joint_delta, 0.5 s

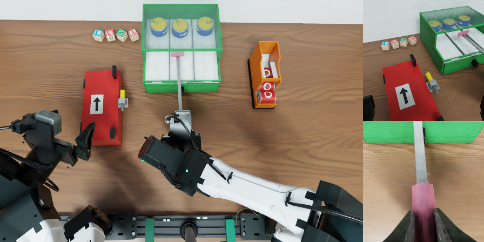R joints 64 95 58 -27 41 48, 266 23 128, 73 -2 -68, 5 -99 9, 19. L joints 38 38 35 -30 52 27, 247 279 260, 89 -29 -34, -30 -95 1, 94. Camera 72 39 785, 32 -2 -95, 0 -100 3

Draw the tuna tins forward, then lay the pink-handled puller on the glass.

R372449463573447383481
